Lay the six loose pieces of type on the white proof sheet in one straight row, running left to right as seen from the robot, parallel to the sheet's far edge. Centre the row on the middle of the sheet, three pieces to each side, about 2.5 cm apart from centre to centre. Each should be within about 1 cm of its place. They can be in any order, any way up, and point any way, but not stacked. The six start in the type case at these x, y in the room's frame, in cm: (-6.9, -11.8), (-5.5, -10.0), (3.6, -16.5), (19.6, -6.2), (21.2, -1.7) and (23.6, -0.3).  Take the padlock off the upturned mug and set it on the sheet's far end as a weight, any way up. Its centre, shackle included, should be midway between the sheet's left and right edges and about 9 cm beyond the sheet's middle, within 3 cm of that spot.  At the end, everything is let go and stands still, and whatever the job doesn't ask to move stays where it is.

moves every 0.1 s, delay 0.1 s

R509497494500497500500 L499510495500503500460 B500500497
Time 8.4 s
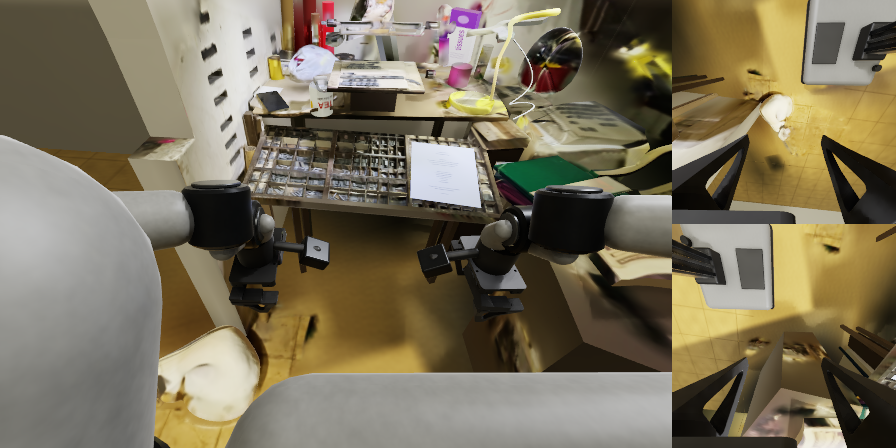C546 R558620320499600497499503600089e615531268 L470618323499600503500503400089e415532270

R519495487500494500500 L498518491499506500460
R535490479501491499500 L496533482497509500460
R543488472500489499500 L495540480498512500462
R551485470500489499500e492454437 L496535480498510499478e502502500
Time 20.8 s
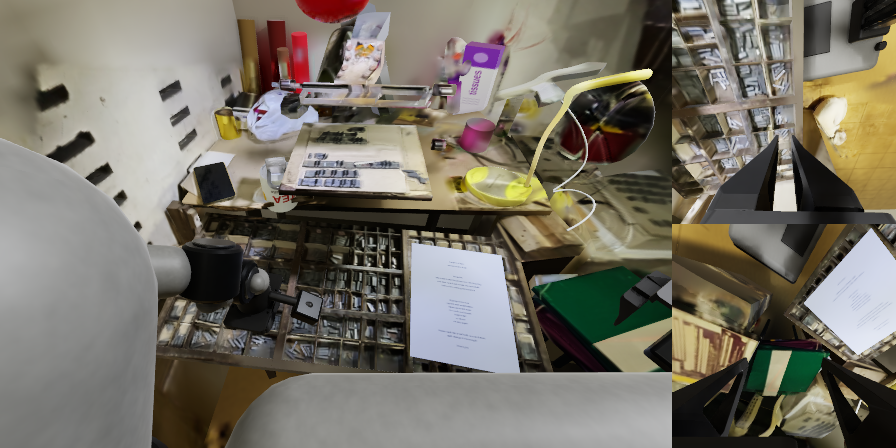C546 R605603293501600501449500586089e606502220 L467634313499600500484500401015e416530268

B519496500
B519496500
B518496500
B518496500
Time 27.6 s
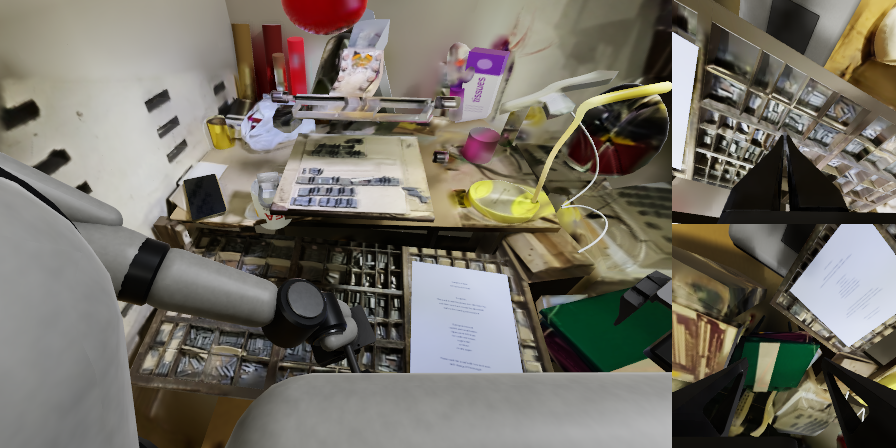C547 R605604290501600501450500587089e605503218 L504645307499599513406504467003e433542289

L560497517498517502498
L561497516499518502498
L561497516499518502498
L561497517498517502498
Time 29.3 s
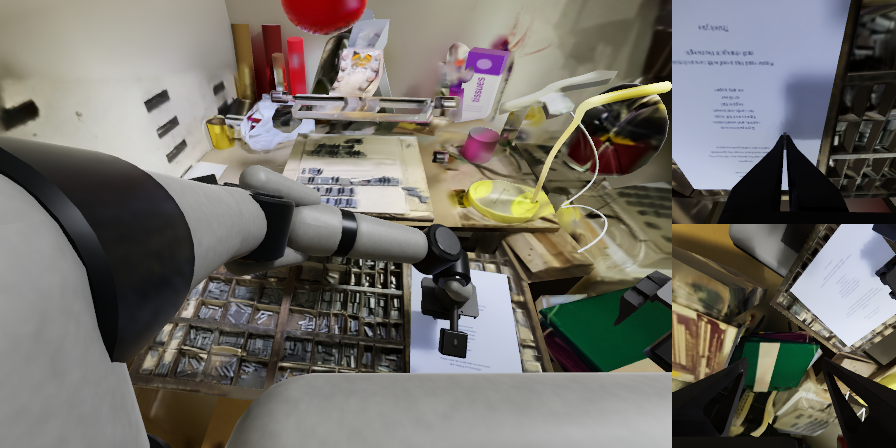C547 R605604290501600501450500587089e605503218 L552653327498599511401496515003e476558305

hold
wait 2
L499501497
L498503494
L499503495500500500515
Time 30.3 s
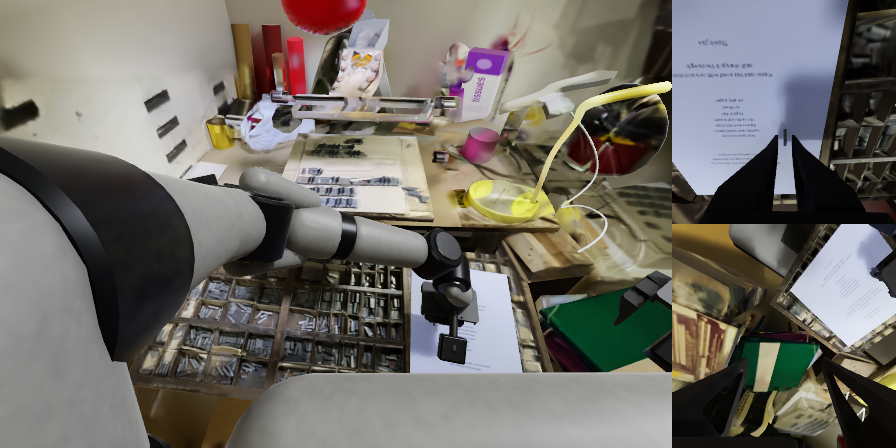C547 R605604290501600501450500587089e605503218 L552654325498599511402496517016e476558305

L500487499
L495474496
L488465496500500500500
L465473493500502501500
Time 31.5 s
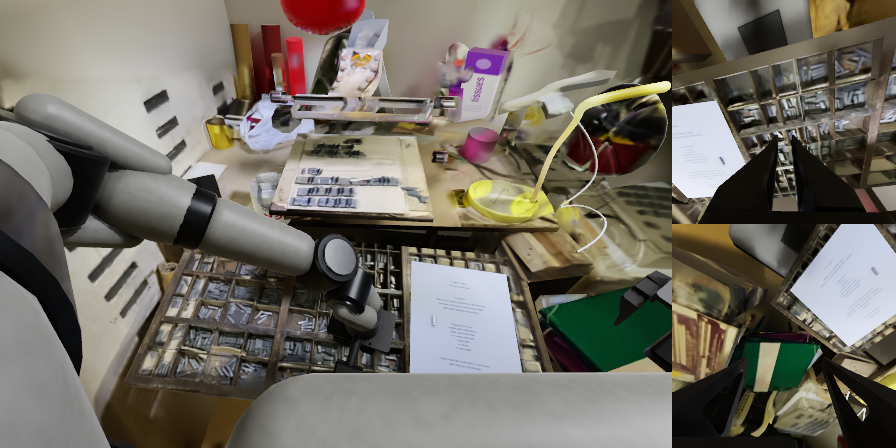C547 R605604290501600501450500587089e605503218 L506642306497600509405495531016e440534294

L437496485500504502500
L441502486500504501500
L446507488501504501500
L468519495
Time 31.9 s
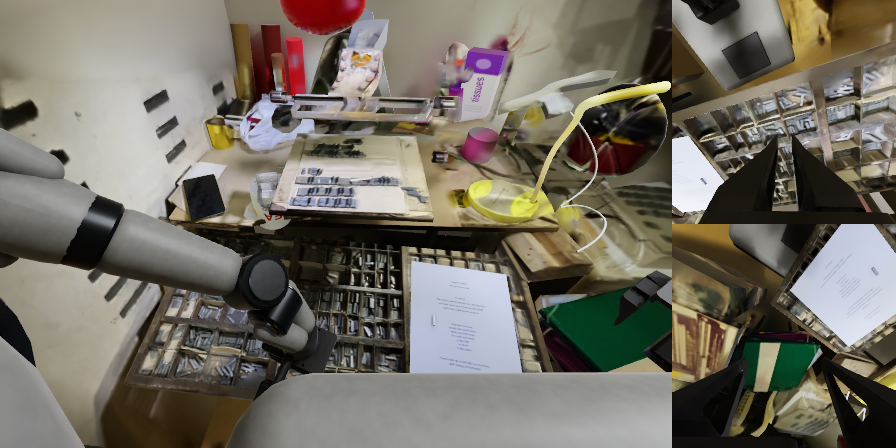C547 R605604290501600501450500587089e605503218 L482643298497600508408494538016e430526283

L487529503
L501530506e499530508
L504526502e498528506
L500515500
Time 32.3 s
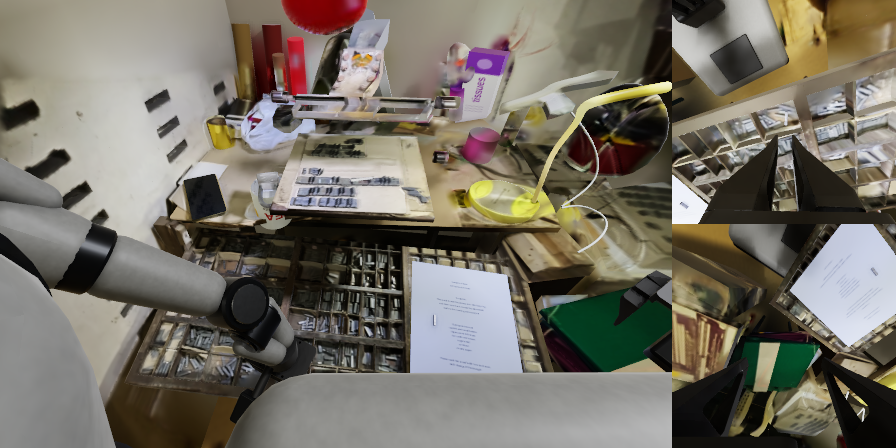C547 R605604290501600501450500587089e605503218 L476653299496599510408493540016e428531282

L497506499
L501500502
L501499503
L501499503
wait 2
L499507501
L498514501
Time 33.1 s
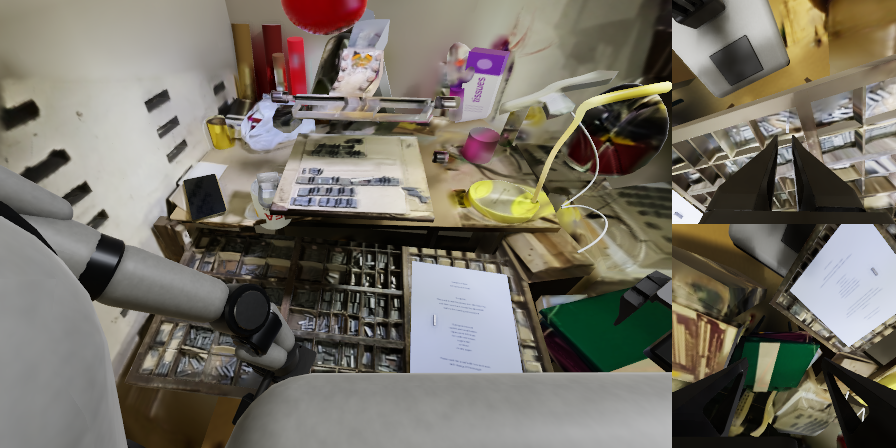C547 R605604290501600501450500587089e605503218 L475656298496600509408493540016e428535283

L499516501
L501513500
L503507501
L502502502
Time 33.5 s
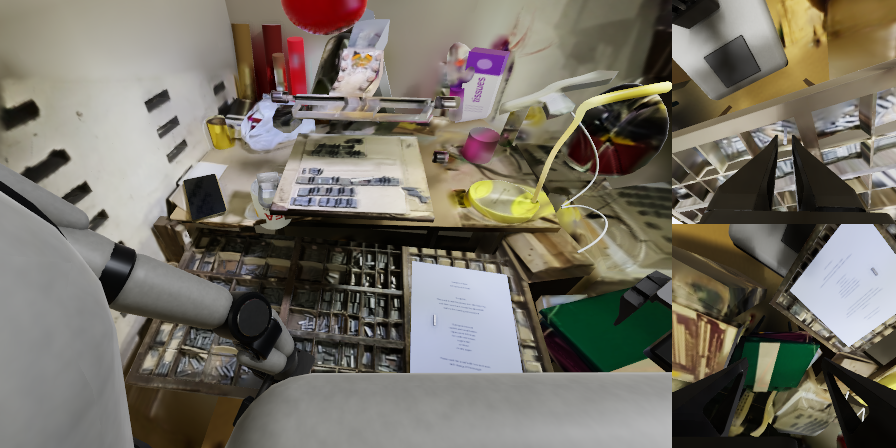C547 R605604290501600501450500587089e605503218 L474661298495599509409492540016e429538284

L502500502
L501500502
L501500502
hold
hold
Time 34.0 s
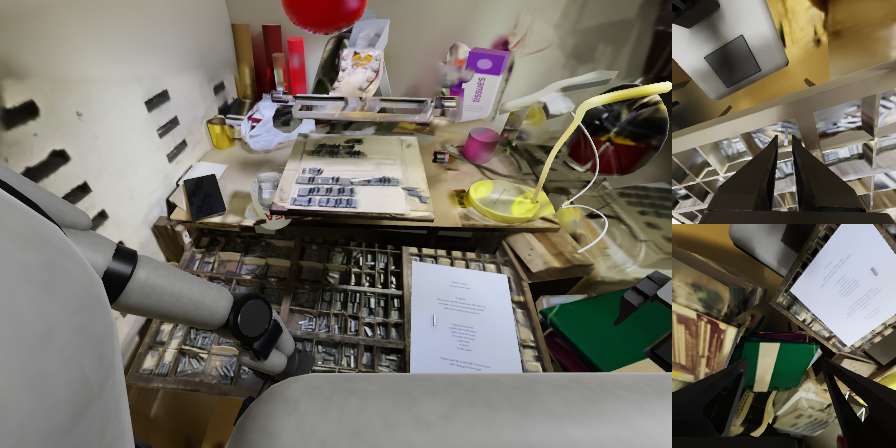C547 R605604290501600501450500587089e605503218 L475661298495600509409492540016e429538284

hold
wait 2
L500504500
L500507501
L500506500499500500493
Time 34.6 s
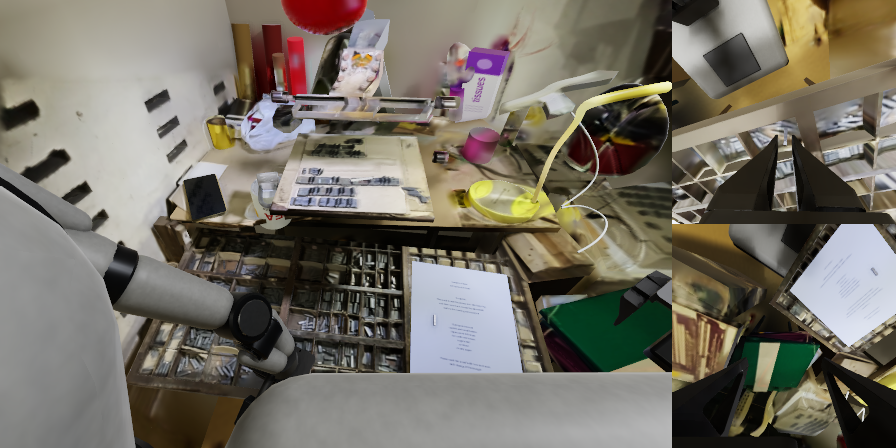C547 R605604290501600501450500587089e605503218 L474662299495599509408492539016e429539285

L501503500500500500493
L501501499500500500487
L500501500500500500491
hold
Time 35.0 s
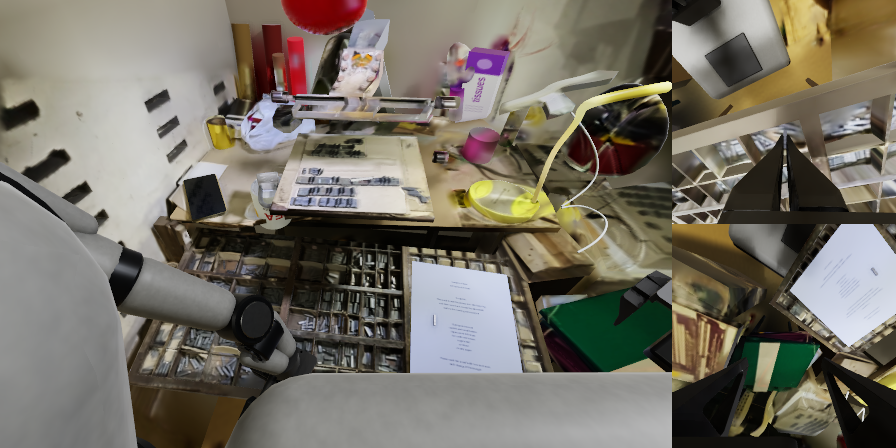C547 R605604290501600501450500587089e605503218 L475663299497600509408493539003e429540285

L498501500
L498501500
L498500500
L498500500
L498493500
L499485499
L499472497
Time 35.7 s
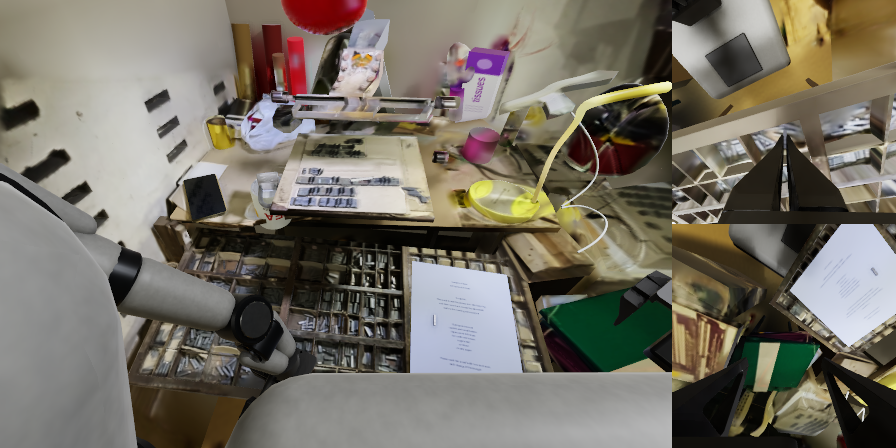C547 R605604290501600501450500587089e605503218 L476662299497600509408494539003e429539285

L498465496
L512465499
L526467504499497501498
L549479512500496500498e511507515
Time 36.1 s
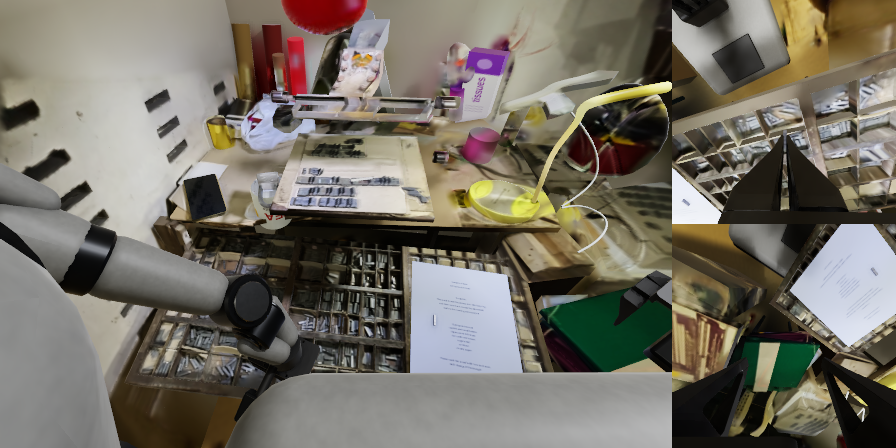C547 R605604290501600501450500587089e605503218 L479649299496600509408493538003e428532283

L560491517501496500498e521522526
L567499511499497498498
L565502509498496499498
L566500515499496499498
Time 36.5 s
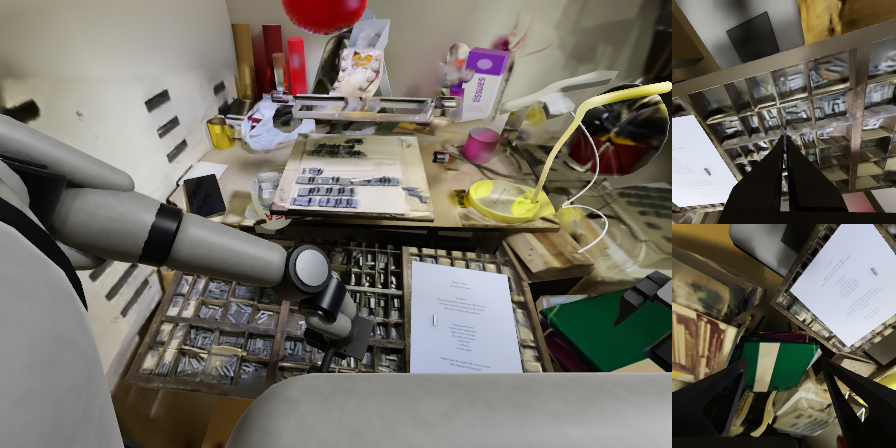C547 R605604290501600501450500587089e605503218 L503645307496599511405493532003e436538292

L567499514499496498498
L566499511499496499498
L567499512499496499498
L568498512499496498498
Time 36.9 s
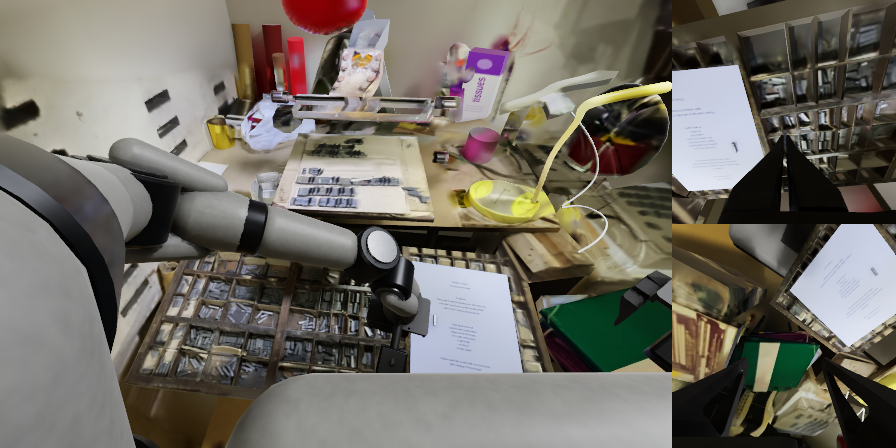C547 R605604290501600501450500587089e605503218 L529644316497599511403494524003e453549301

L568498512499496498498
L559508509499497499498
L551518507499498499498
L528524502
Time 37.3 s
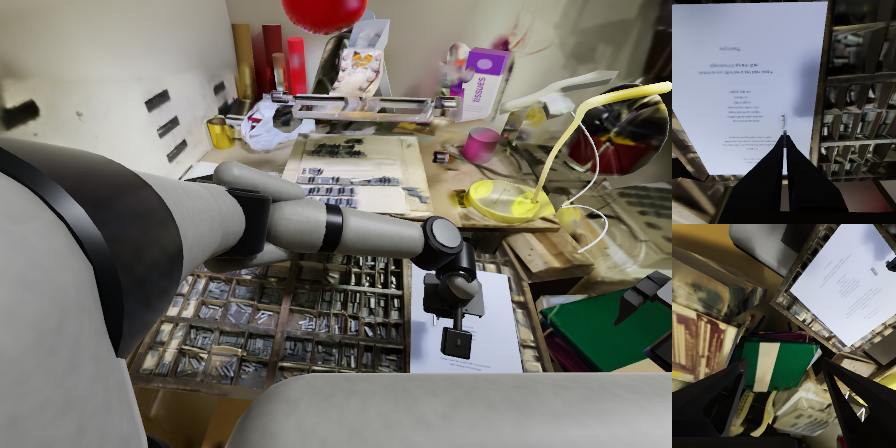C547 R605604290501600501450500587089e605503218 L553646324498599512402496517003e472558305

L512523499
L503514497
L500505497
L501501496
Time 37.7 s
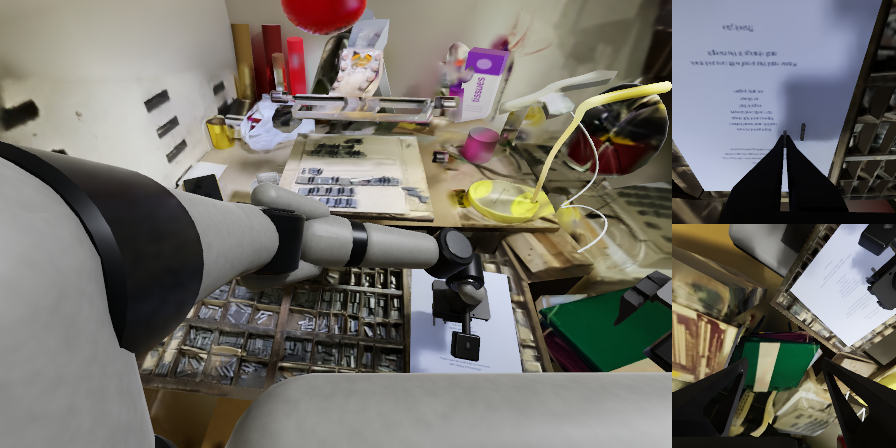C547 R605604290501600501450500587089e605503218 L557654326498599511401496515003e479563304

L501500496
L501500496
L500501496
L499501497
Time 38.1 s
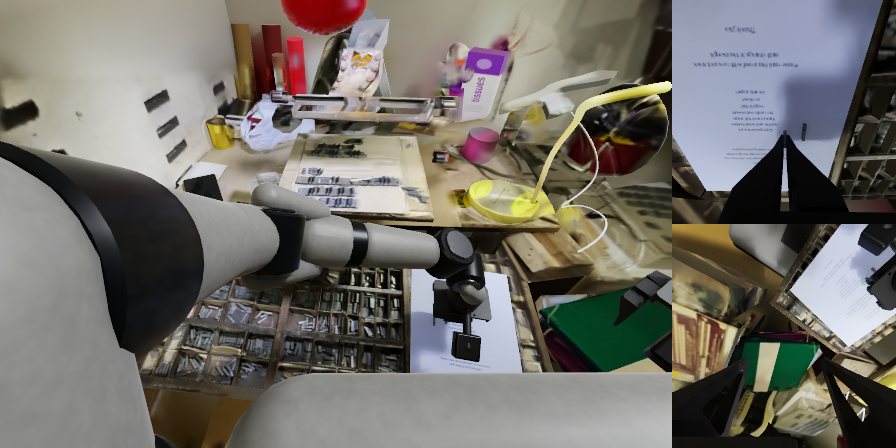C547 R605604290501600501450500587089e605503218 L558654325498599511401496516003e479563304

hold
hold
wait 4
L500501500500500500515
L500501500500500500515
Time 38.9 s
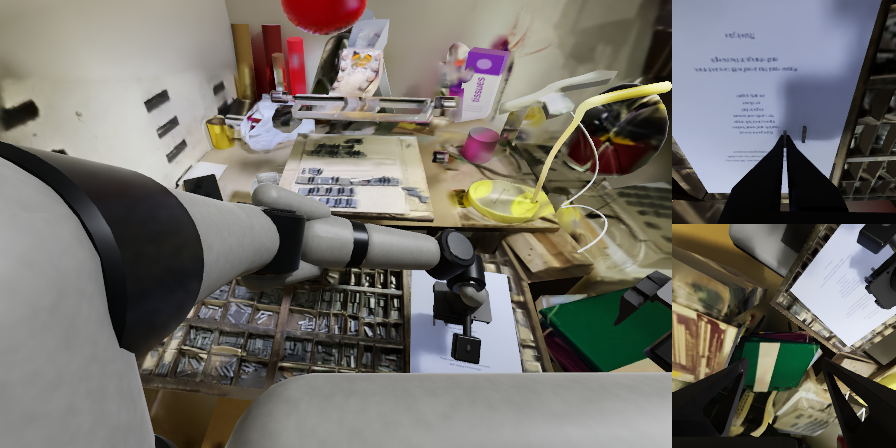C547 R605604290501600501450500587089e605503218 L558654325498599511402496517004e479563304

L500501501500500500512
hold
L501493500
L500486499
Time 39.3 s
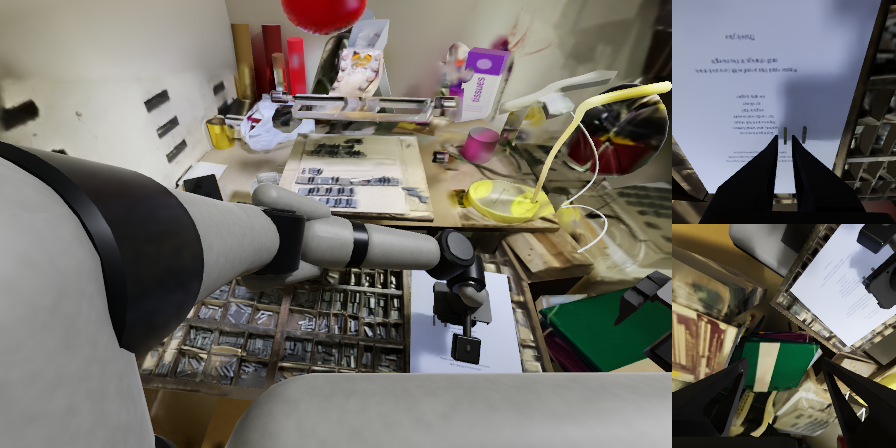C547 R605604290501600501450500587089e605503218 L558654324498599511402497518016e479563304

L495475498
L488467500
L466474505501496500500
L447483507501496500500
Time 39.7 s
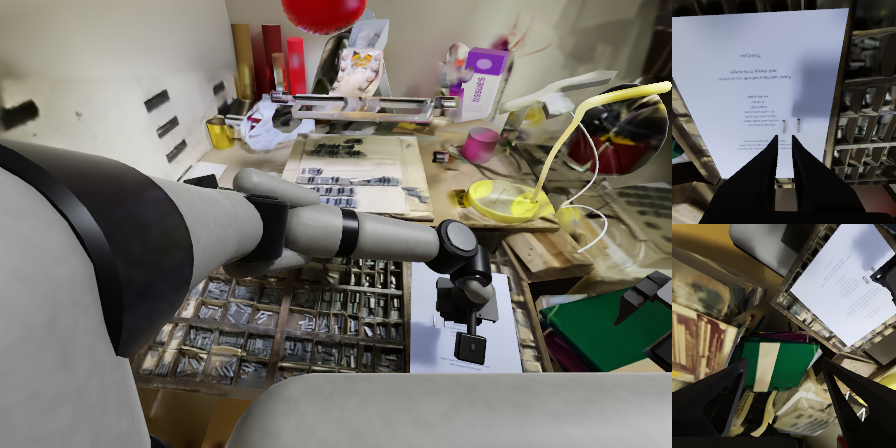C547 R605604290501600501450500587089e605503218 L556644321500599510402498520016e473558305

L432494508501495502500
L430498506501495502500
L434498504501496500500
L434497506501497500500
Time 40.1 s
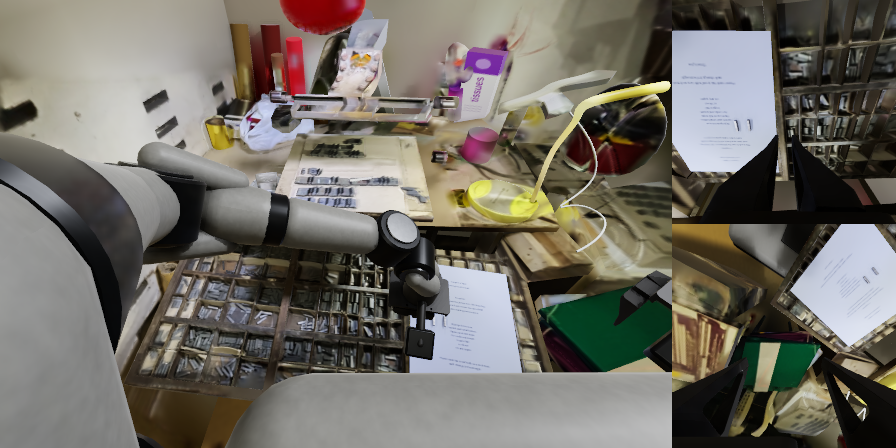C547 R605604290501600501450500587089e605503218 L532641322499599511401498515016e453549302

L433496507502497501500
L434496505502497501500
L435496504501497500500
L434496504501497500500
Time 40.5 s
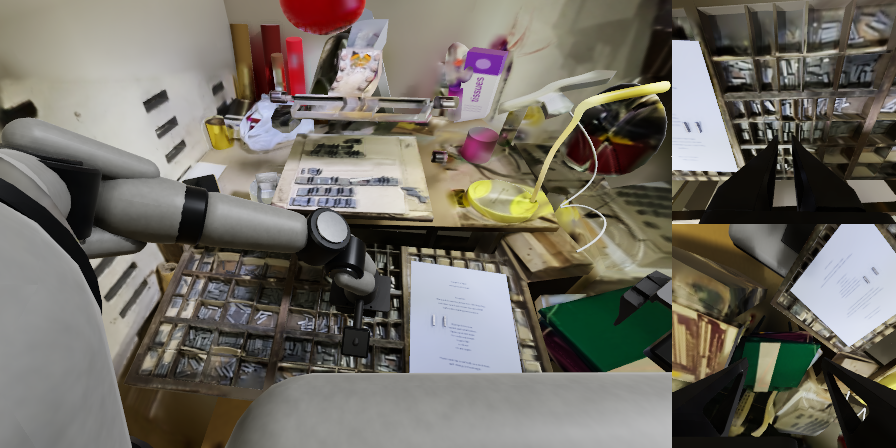C547 R605604290501600501450500587089e605503218 L506640322500599512401498512016e437539293

L441502506502497501500
L448509505
L471521505
L486530506
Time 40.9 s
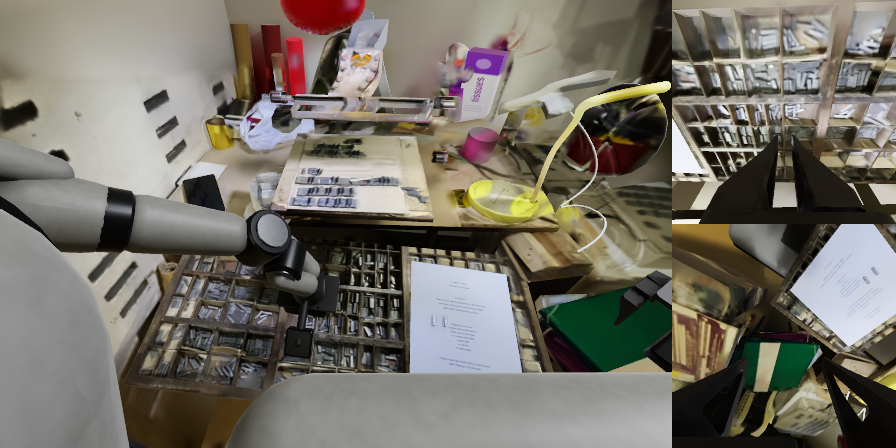C547 R605604290501600501450500587089e605503218 L485642323499599514401498510016e428534285

L501530503
L505526503
L502514504
L501504503
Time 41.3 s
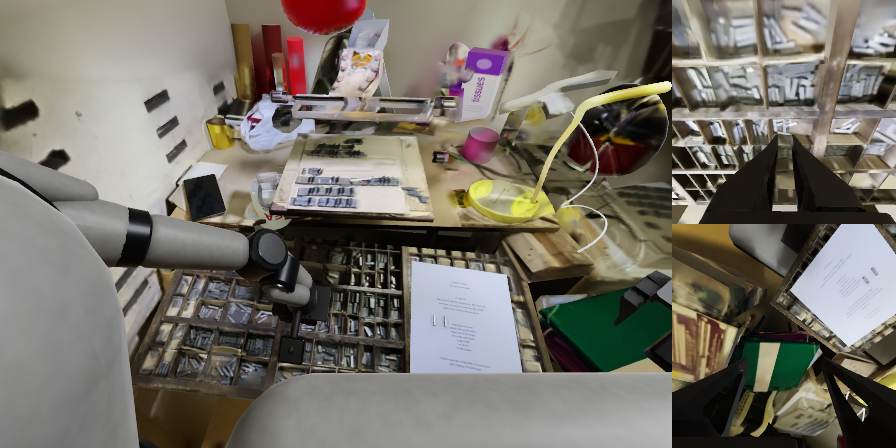C547 R605604290501600501450500587089e605503218 L483653324498599513401497511016e430540287

L502499505
L502499505
L502499505
L502499505
L502499503
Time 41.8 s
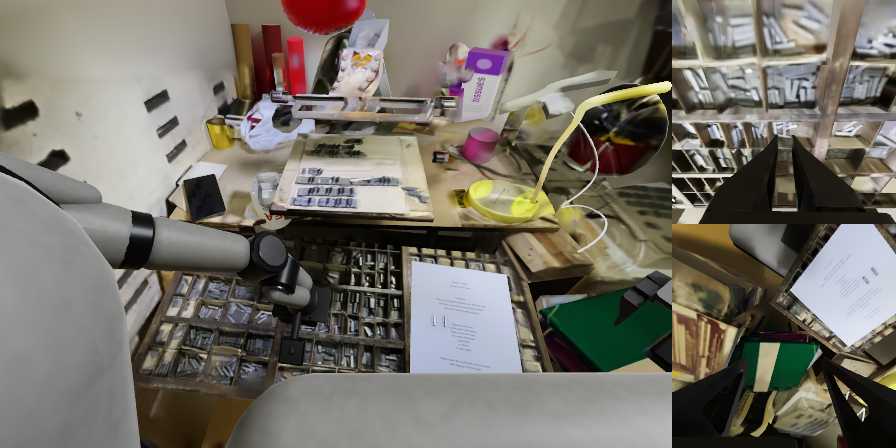C547 R605604290501600501450500587089e605503218 L483653324498599513401497510016e430541287

hold
hold
hold
L500507501
L499514500
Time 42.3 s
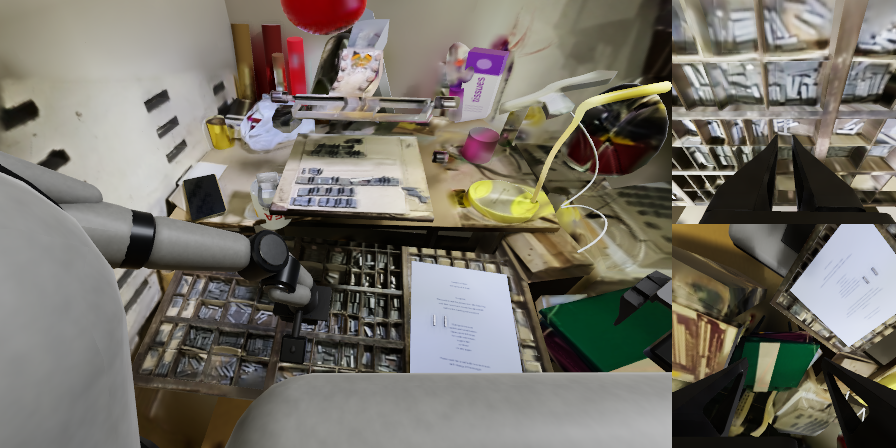C547 R605604290501600501450500587089e605503218 L483653325498599514401497510016e430541287

L499516499
L500513499
L501507500
L500502500
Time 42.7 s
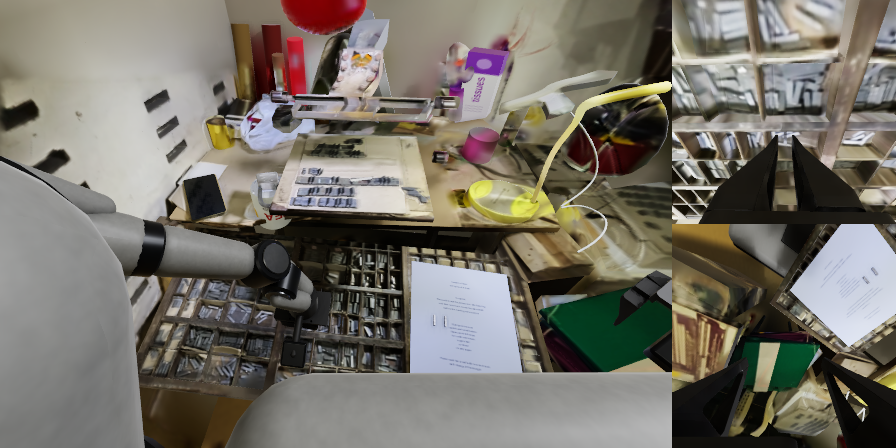C547 R605604290501600501450500587089e605503218 L483658325498599513401497510016e431544288

hold
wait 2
L499503501
L499506502
L500506501500499499493
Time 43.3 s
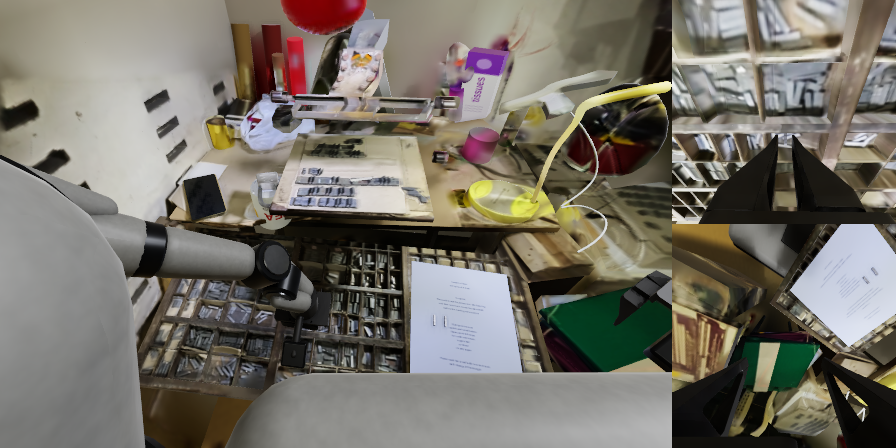C547 R605604290501600501450500587089e605503218 L483659325498599514401497510016e431545288

L502504499500500499493
L500502499500500500487
L500501499500500500492
hold
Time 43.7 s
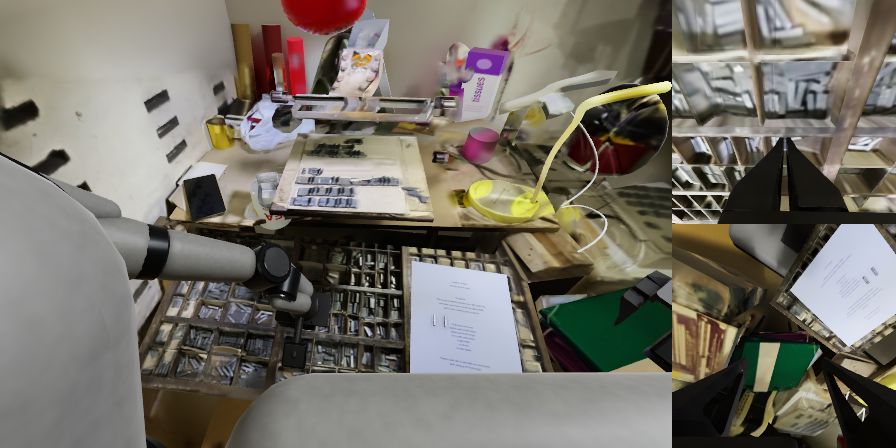C547 R605604290501600501450500587089e605503218 L483660325499599514401498510003e431546289

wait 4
L500493498
L500485498
L499473496
L496465497
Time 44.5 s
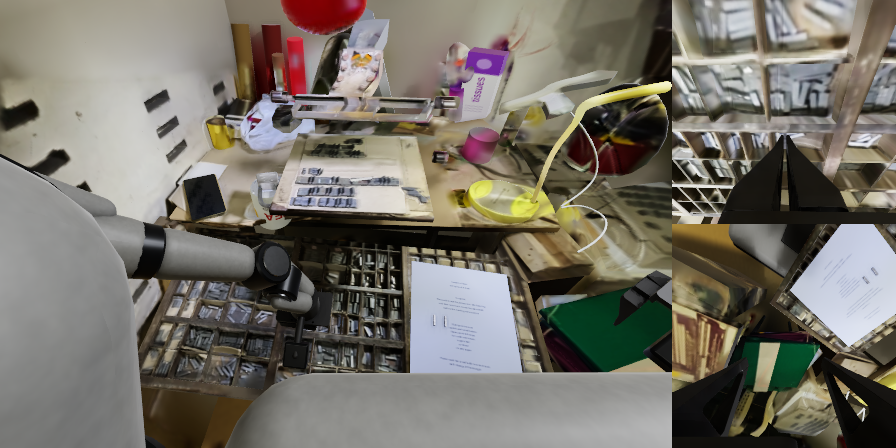C547 R605604290501600501450500587089e605503218 L484657325500599514401499510003e431544288

L510465495
L525468494499501502498
L548481494
L561492499500502500498
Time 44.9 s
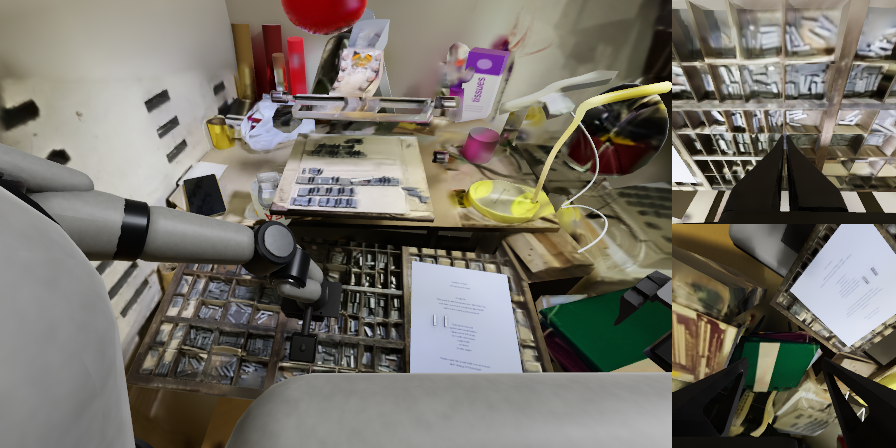C547 R605604290501600501450500587089e605503218 L490645323498599514401497510003e431538288

L569497499
L568501494498503500498
L566501495499503500498
L568499496
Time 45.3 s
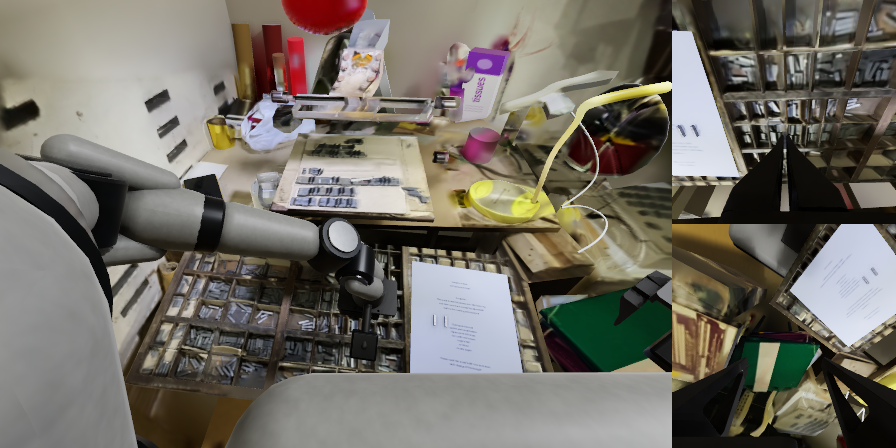C547 R605604290501600501450500587089e605503218 L516644323498599515401496513003e443546297

L568500494499502500498
L568500494
L569499494498502499498
L568499493498503499498
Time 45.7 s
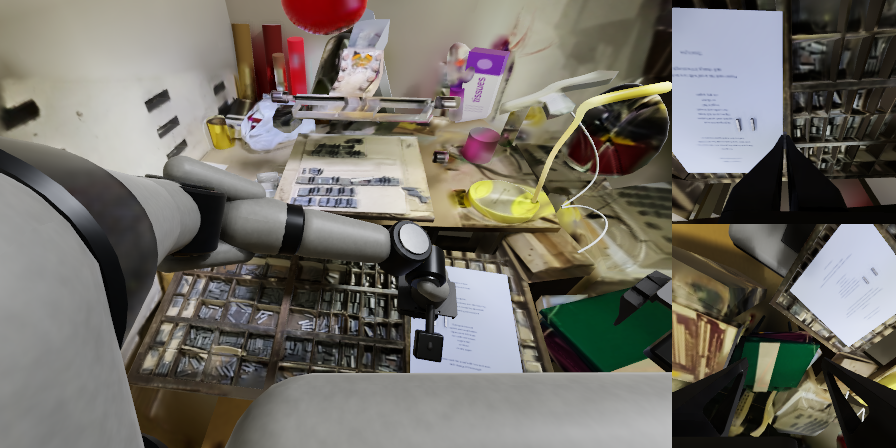C547 R605604290501600501450500587089e605503218 L542644324498599515401496514003e462556304

L557509495499503500498
L548519495499503500498
L526523498
L511521498
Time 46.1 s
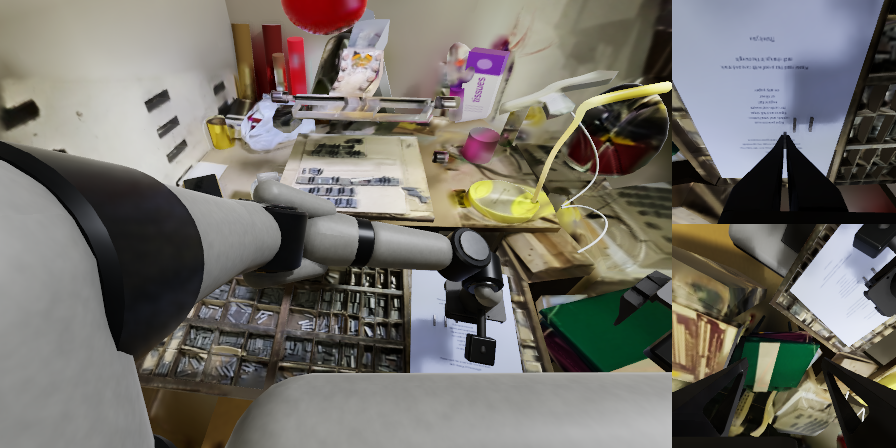C547 R605604290501600501450500587089e605503218 L563650324498599514401496516003e480563304

L502513498
L499506497
L501500498
L501500498
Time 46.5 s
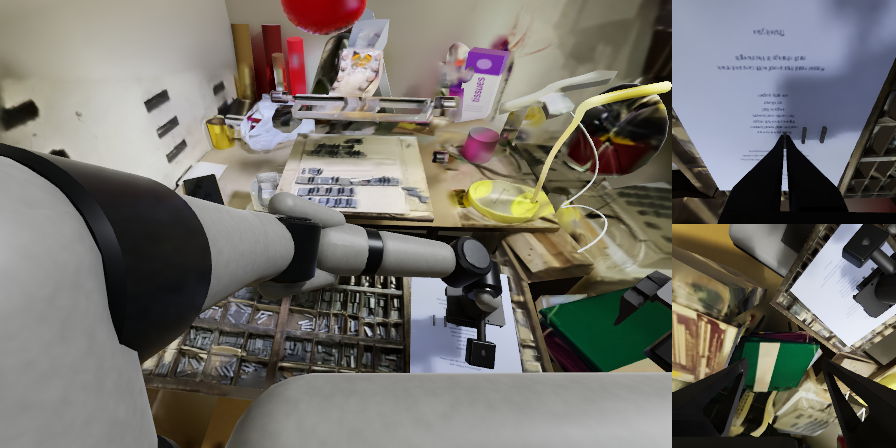C547 R605604290501600501450500587089e605503218 L564654324498599514401496516003e484566303

L501500498
hold
hold
hold
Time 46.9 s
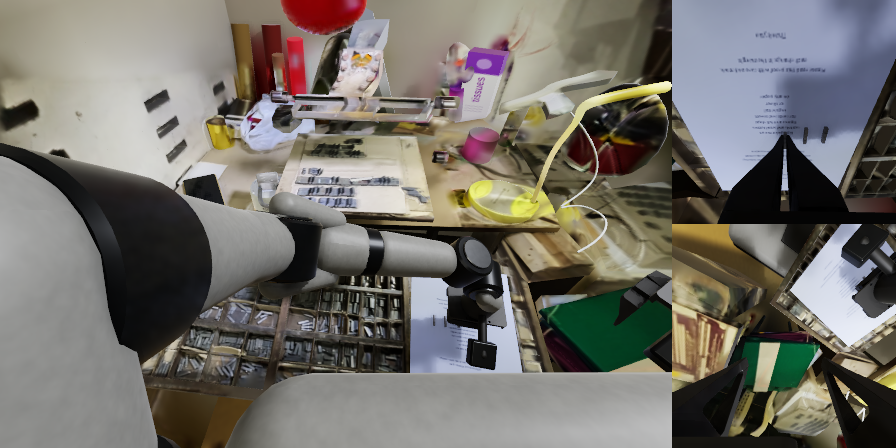C547 R605604290501600501450500587089e605503218 L564654323499599514402496517003e484565303

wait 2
L500501500500500500514
L500502500500500500512
L499502500500500500509
hold
L499494499
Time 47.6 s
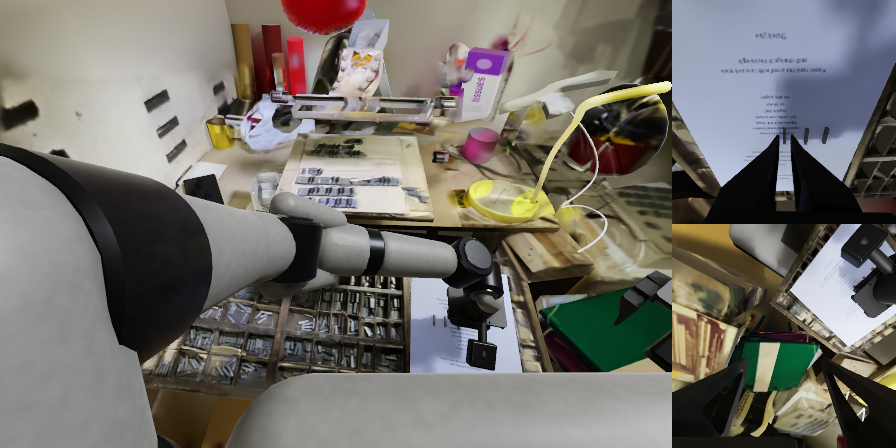C547 R605604290501600501450500587089e605503218 L564654323499599514402496517013e484565303

L499487498
L495474498
L489463500
L470459507501495500505
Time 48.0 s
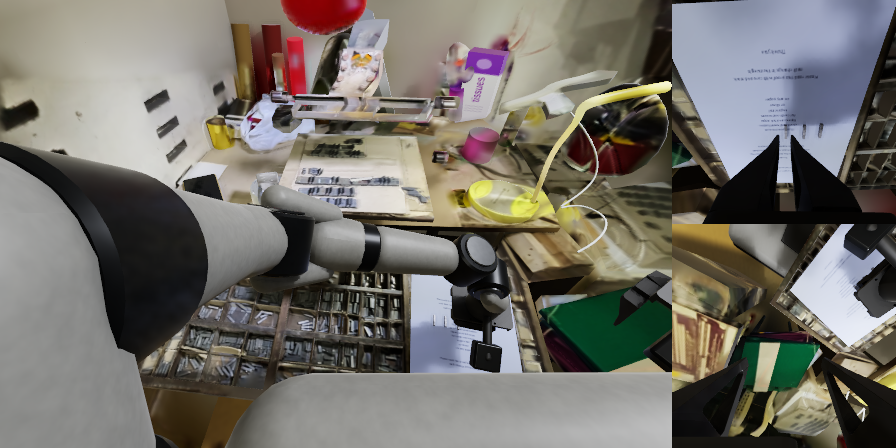C547 R605604290501600501450500587089e605503218 L564647320500599513402497520013e480562304

L452461511502493500505
L438466515502492501507
L436467517503492501505
L438466516503493500506
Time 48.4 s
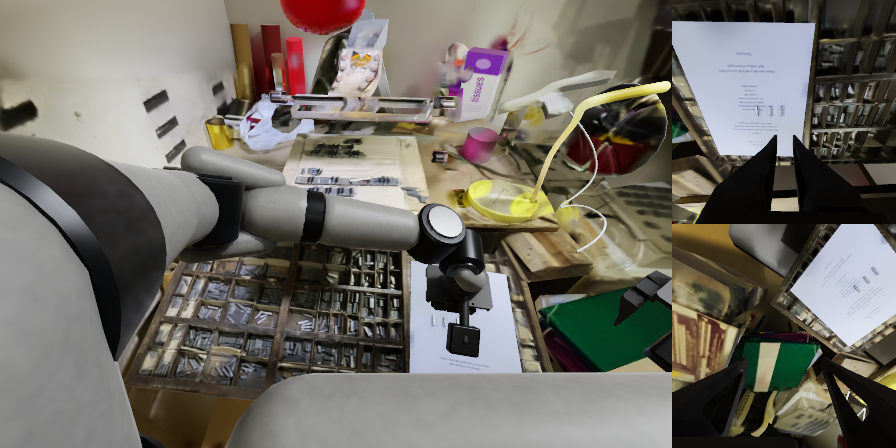C547 R605604290501600501450500587089e605503218 L547632322500599515401498514020e462551304

L439466514502493500505
L440466515502492499507
L440465513502493499505
L440465512502494500506
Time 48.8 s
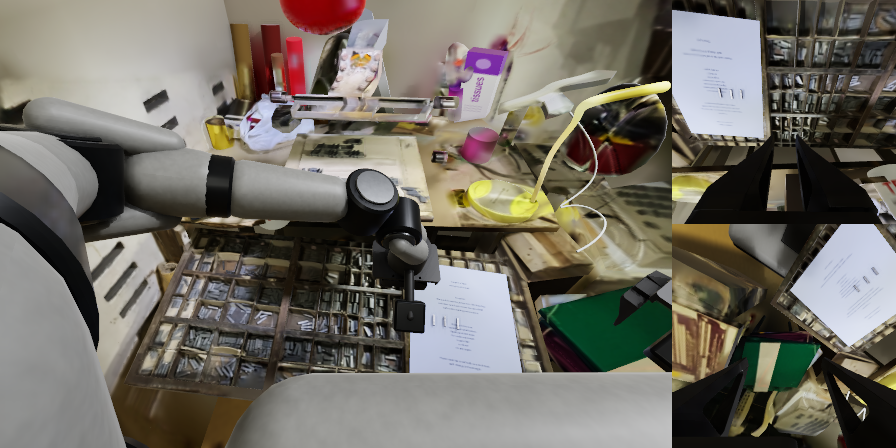C547 R605604290501600501450500587089e605503218 L523619326499598518400498506027e441537296

L440464513503493500500
L440464512503493499507
L440464511503493499505
L441464513503493499507
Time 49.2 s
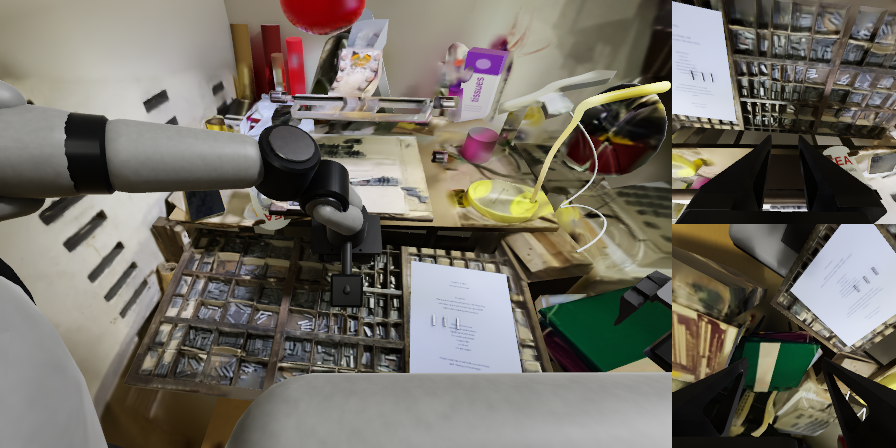C547 R605604290501600501450500587089e605503218 L499606329499598520400499499033e427522281

L442463514502494498505
L445466525503493498507
L447469536503492499505
L460476547503493498508
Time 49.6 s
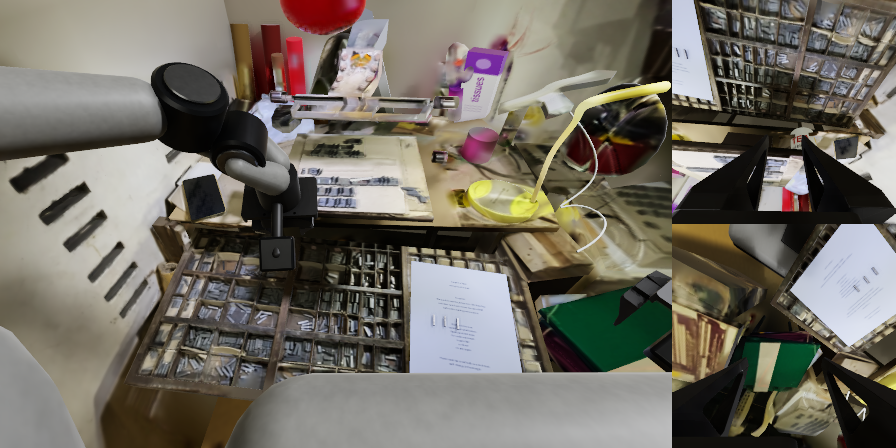C547 R605604290501600501450500587089e605503218 L477593336499597523400501492041e421513267

L471482554503494498506
L484490560502494498507
L492498560501495497505
L497506555500497497505
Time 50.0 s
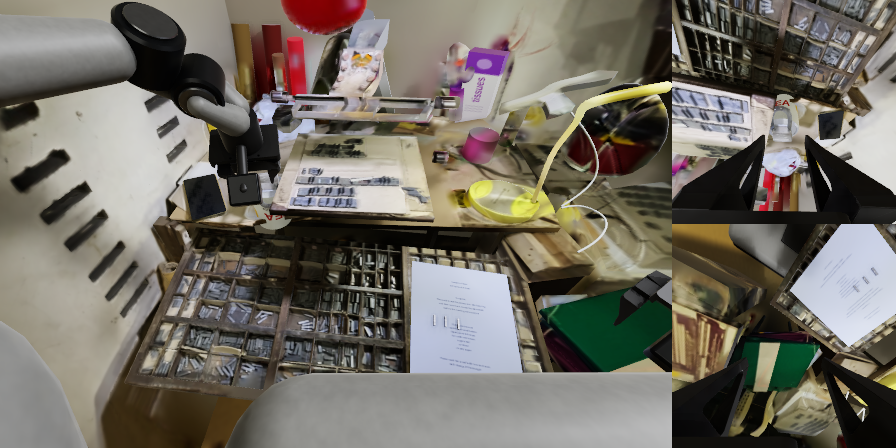C547 R605604290501600501450500587089e605503218 L463586359498596528402503482049e423515274

L497510551501498498500
L500518532
L505522515
L503514504
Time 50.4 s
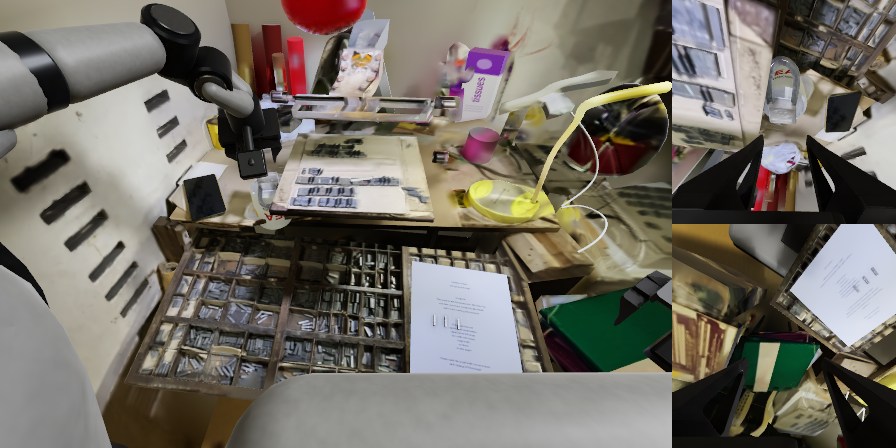C547 R605604290501600501450500587089e605503218 L461591376498596529402504480052e429523287

L500504502
L500498502
L499497503
L499496503
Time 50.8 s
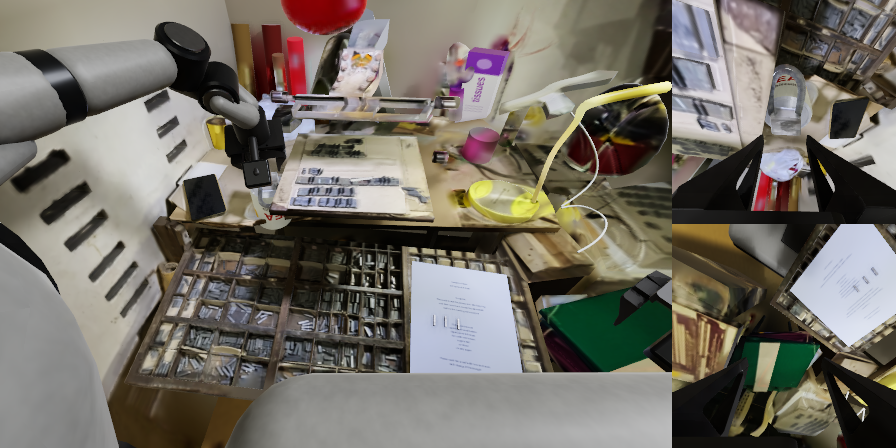C547 R605604290501600501450500587089e605503218 L462594376499596527402505480052e430525288

L499498502
hold
hold
L497504505501501499500
L494509509502502498500
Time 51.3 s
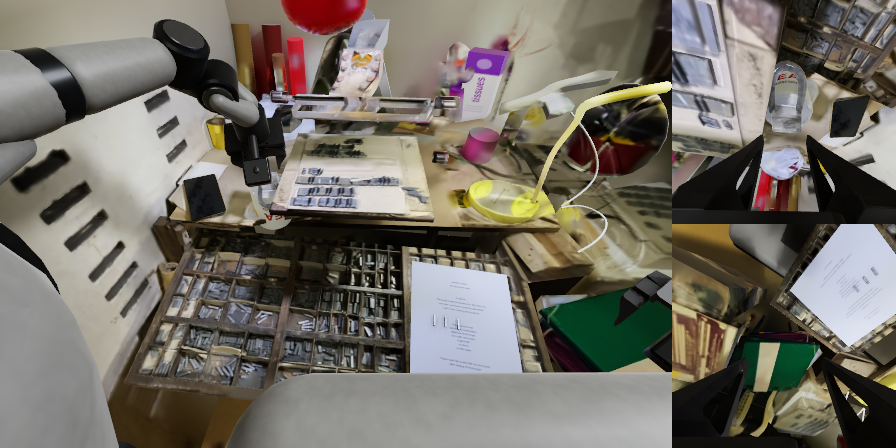C547 R605604290501600501450500587089e605503218 L462593377500596529402505480052e430525288

L497515506
L502520501
L504512500
L503504500
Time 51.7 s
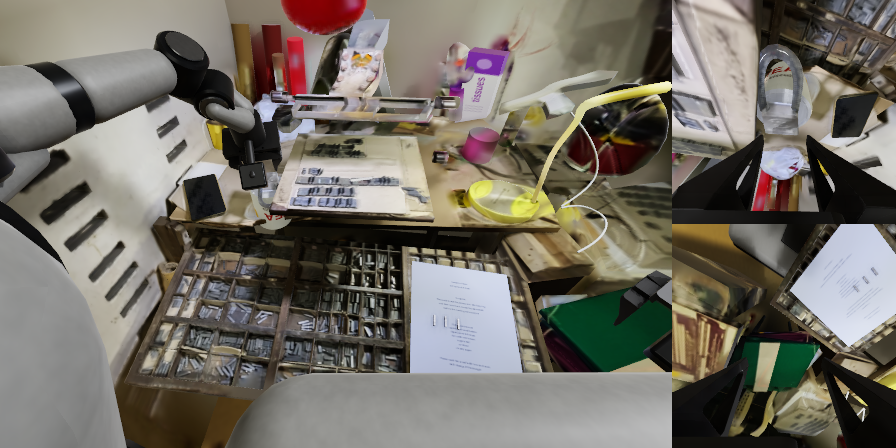C547 R605604290501600501450500587089e605503218 L460598380501595530402507482052e430528290

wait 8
L500503500
L500505500
L500506501
L500505501
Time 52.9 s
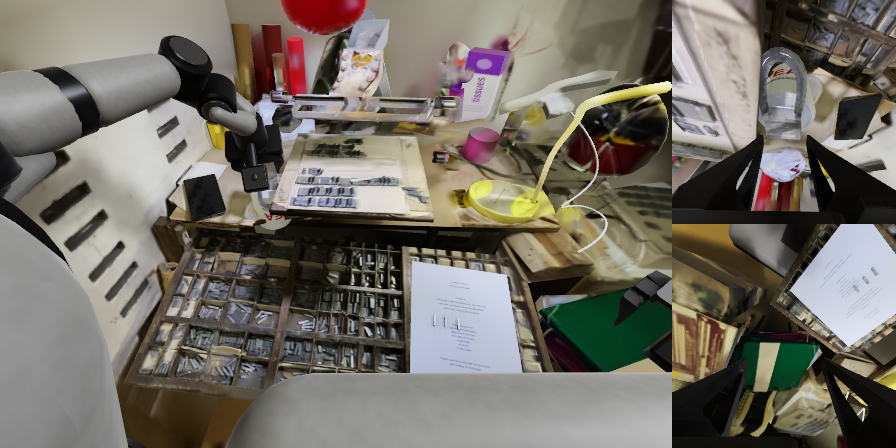C547 R605604290501600501450500587089e605503218 L461599380501595530402507482052e431529290

L500505501
L499505500
L499506500
L498505500500499501500
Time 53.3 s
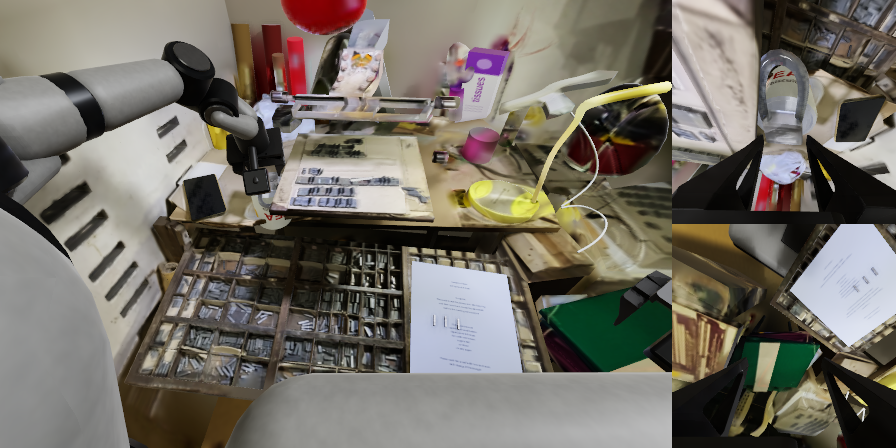C547 R605604290501600501450500587089e605503218 L461601380502595530402507482052e431530291

L496505498500499502500
L497504498
L496506496499500503500
L494507495499500504500
